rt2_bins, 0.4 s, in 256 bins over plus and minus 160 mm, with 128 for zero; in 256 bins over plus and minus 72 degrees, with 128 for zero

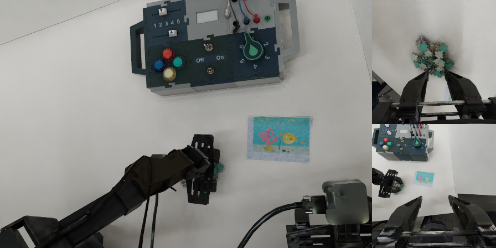R 212 -258 247, 50 7 -86, 13 -99 -1, 68. L 238 -17 22, -11 -9 -99, 99 -6 -11, 41. Camera 292 -200 859, 7 29 -95, 2 -96 -29

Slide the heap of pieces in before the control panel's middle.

0 128 128 128 128 128 128 0 114 110 128 128 128 121 127
